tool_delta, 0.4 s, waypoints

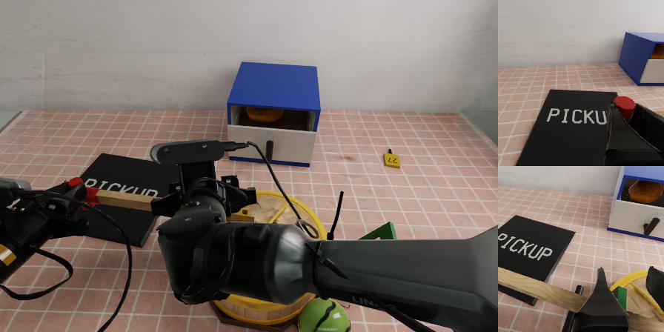R -63 350 334, -8 52 85, 99 -5 12, 46. L -285 359 333, 18 17 97, 98 -2 -18, 20. Camera 510, 1 67 74, 100 -1 0

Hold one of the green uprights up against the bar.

R525549461500497507500 L502546500500501501480
